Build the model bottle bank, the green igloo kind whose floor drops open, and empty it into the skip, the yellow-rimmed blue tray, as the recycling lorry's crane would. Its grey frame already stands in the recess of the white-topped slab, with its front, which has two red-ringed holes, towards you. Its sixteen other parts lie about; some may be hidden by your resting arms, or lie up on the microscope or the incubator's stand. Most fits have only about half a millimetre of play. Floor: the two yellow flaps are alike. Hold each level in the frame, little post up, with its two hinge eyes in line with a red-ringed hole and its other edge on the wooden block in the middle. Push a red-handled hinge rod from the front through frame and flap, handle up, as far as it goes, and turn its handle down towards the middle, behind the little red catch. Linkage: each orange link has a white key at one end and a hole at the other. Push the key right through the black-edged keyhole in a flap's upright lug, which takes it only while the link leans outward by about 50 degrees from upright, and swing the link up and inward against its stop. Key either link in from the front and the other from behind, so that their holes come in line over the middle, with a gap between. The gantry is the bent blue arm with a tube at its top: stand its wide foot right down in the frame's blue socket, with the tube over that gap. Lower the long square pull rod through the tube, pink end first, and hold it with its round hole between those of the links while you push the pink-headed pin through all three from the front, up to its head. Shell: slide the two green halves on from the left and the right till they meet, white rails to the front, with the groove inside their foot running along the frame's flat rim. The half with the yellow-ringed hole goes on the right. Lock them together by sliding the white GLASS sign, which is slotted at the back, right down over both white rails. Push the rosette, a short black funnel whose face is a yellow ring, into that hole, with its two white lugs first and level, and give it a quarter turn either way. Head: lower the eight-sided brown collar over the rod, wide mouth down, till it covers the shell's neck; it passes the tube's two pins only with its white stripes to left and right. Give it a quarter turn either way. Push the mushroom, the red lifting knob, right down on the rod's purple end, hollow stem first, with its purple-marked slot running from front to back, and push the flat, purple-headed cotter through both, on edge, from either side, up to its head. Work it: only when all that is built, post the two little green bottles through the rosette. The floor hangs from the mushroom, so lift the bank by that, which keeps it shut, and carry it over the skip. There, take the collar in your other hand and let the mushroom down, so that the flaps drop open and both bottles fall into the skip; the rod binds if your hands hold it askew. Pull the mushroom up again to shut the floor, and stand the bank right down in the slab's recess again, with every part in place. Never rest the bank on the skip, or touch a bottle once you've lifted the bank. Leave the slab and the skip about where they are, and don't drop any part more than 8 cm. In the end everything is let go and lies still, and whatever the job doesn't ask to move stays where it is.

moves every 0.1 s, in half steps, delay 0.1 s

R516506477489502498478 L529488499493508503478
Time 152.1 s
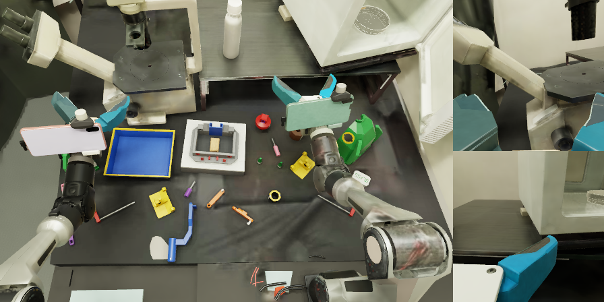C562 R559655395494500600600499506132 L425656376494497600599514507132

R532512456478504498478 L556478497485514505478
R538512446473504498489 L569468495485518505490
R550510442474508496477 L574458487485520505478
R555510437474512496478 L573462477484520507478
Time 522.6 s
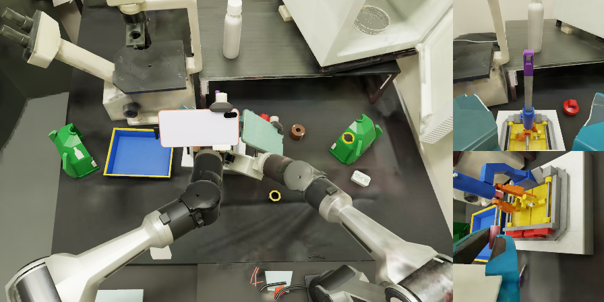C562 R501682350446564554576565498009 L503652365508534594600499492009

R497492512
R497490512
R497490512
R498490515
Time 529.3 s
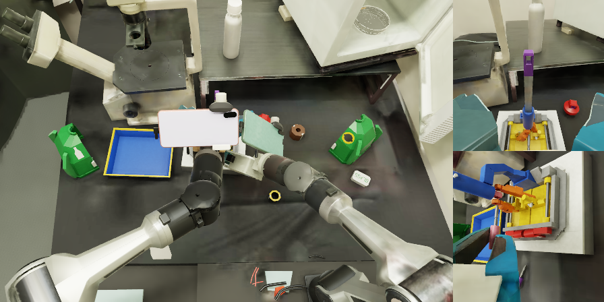C562 R501681350446564555575566498009 L503652365507534594600499492009

R493498496496496507500
hold
R500506500
R502506501
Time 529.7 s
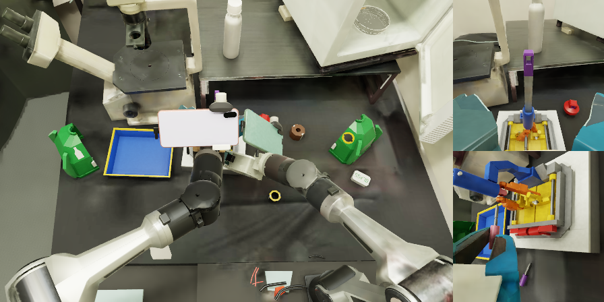C562 R499680349443563553573568499009 L503652365507534594600499492009

R502506501
R503508502
R503508502
R502508501
R502508501
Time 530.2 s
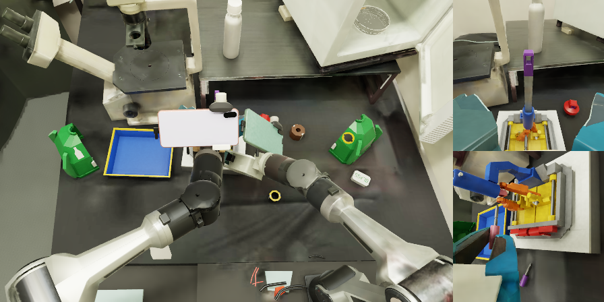C562 R500680349443562553573568499009 L503652365507534594600499492009

R502508501
R502508501
R502508501
R502508501
R502508501
R502508501
R502508501
R502506501
R502506501
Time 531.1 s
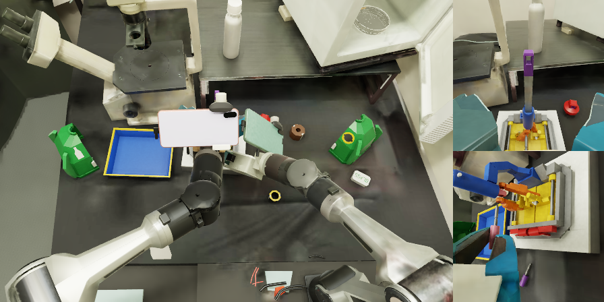C562 R500680349443562553573568498009 L503652365507534594600499492009

R500506500
R500506500
R500506500
R500506500
R500506500
R500506500
R500504500
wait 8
R501500503
hold
R501500506
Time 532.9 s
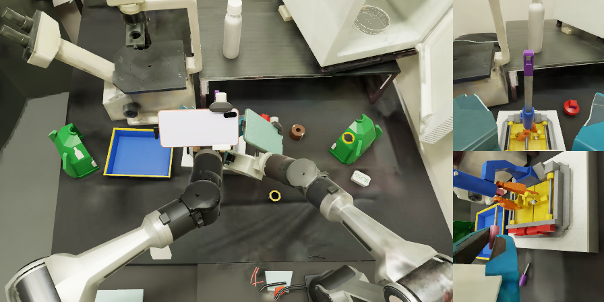C562 R500681349443563552573568498009 L503652365507534594600499492009

R500498507
R499498509
R498496511
R500496512
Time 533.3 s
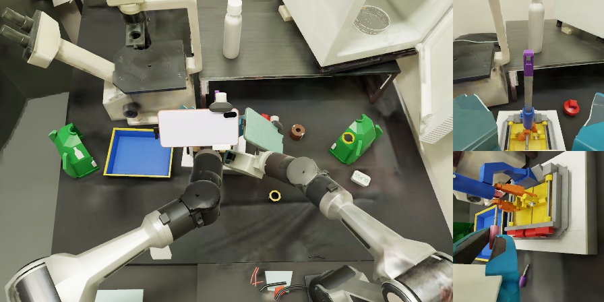C562 R500681350443563552573568497009 L503652365507534594600499492009

R500496512
R500496512
R498498511
R501498514
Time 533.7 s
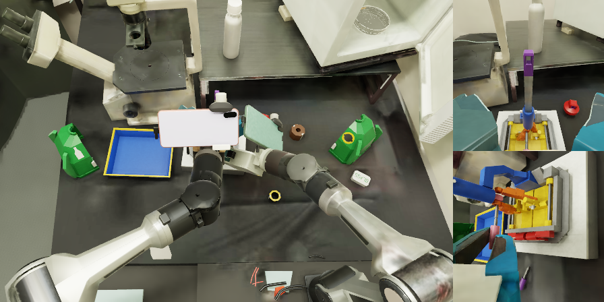C562 R500681351442563552573568498009 L503652365507534594600499492009

R502498515
R505498519
R507500523
R509500524
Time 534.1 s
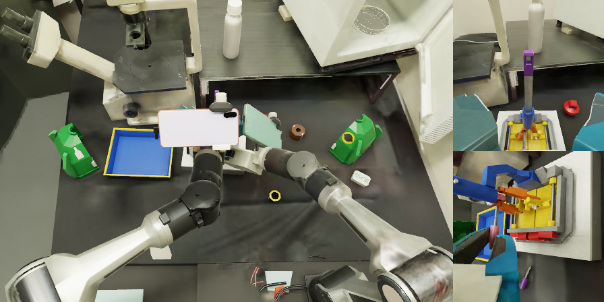C562 R499680351441563550573569499009 L503652365507534594600499492009

R509500527501506498500
R512502526501506498500
R515502526503508499500
R513504517501506498500
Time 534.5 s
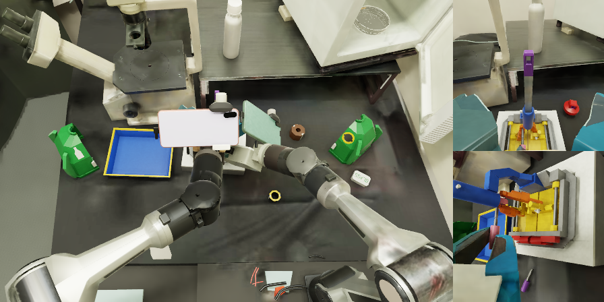C562 R498680353441563550573569499009 L503652365507534594600499492009

R512506515501506498500
R513506513501506498500
R513506513502506497500
R513506513502506497500
R513506513502506497500
